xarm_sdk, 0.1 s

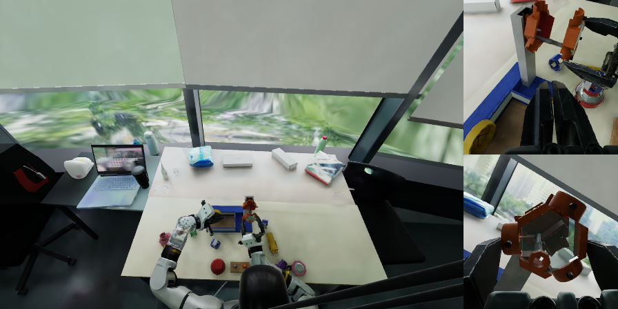R 363 4 159, 95 20 23, 7 -87 49, 67. L 351 126 200, 45 -81 -36, -87 -49 1, 0. Camera -73 66 1016, 70 4 -71, 6 -100 0
right.set_servo_cartesian([363.1, 4.4, 158.7, 64.8, -57.4, 123.7])
right.set_gripper_position(701)
left.set_servo_cartesian([350.8, 125.8, 200.4, 179.0, -68.7, -59.9])
left.set_gripper_position(0)

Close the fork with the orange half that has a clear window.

right.set_servo_cartesian([362.1, 4.4, 156.6, 65.3, -57.2, 123.1])
right.set_gripper_position(275)
left.set_servo_cartesian([358.3, 115.6, 200.8, 179.6, -68.5, -64.3])
